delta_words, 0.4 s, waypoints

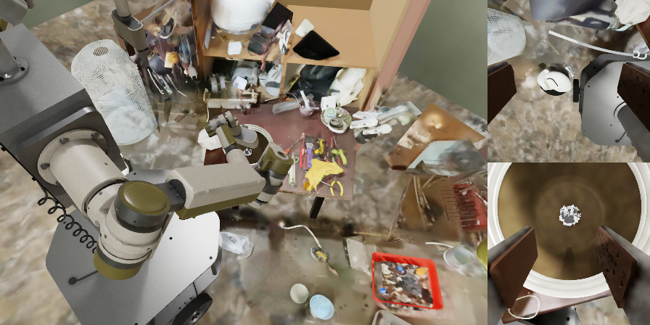R -5 1126 838, 13 93 33, 92 1 -39, 47. L -403 854 1047, -1 100 1, 69 1 -72, 84. Camera 1249, 0 83 55, 100 0 0

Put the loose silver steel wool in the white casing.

R right 3 up 12 near 5 tipaway 0 open 1 L left 1 down 1 near 2 tipaway 0
